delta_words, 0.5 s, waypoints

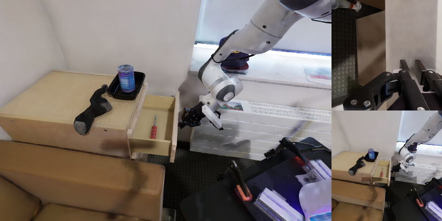R 108 614 576, -71 68 -18, -70 -71 8, 18. Camera 480, 3 66 75, 100 -5 0

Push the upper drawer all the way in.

R left 94 up 4 away 12 tipaway 2 tipleft 7 close 1
